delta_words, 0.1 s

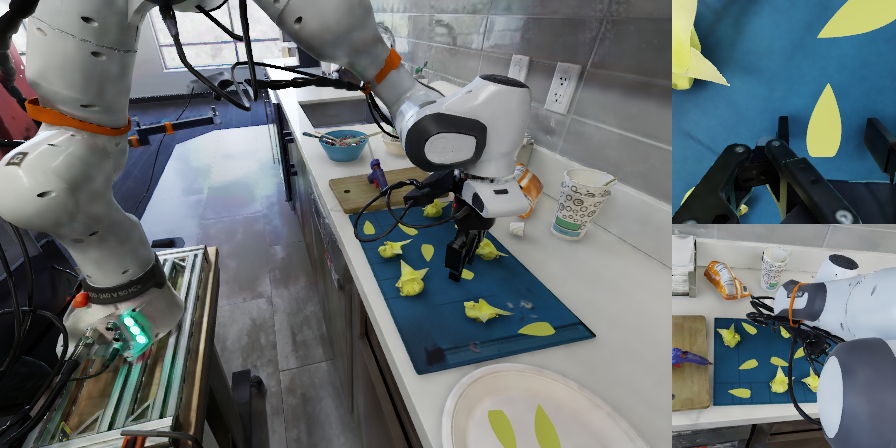R 230 437 491, 0 100 1, 64 0 77, 60. Camera 451, -2 55 83, 100 4 0

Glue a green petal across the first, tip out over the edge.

R up 1 near 1 tipaway 0
